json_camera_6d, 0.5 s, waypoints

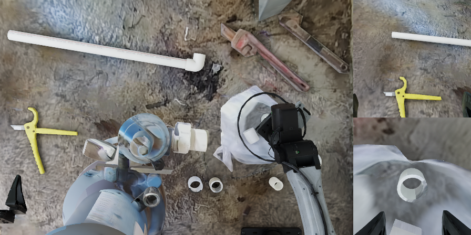R 284 27 989, 8 -24 97, 76 64 9, 53. L -413 145 757, 0 -89 46, 100 1 1, 98. Camera 1060, 4 10 -99
{"right": {"position": [0.284, 0.027, 0.989], "rotation": [0.640, -0.732, -0.236, 0.764, 0.638, 0.092], "gripper": 0.053}, "left": {"position": [-0.413, 0.145, 0.757], "rotation": [0.014, -0.463, -0.886, 1.000, 0.006, 0.013], "gripper": 0.098}}

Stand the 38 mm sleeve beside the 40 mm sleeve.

{"right": {"position": [0.287, 0.023, 1.024], "rotation": [0.648, -0.722, -0.241, 0.757, 0.645, 0.104], "gripper": 0.053}, "left": {"position": [-0.413, 0.145, 0.757], "rotation": [0.014, -0.462, -0.887, 1.000, 0.005, 0.013], "gripper": 0.098}}
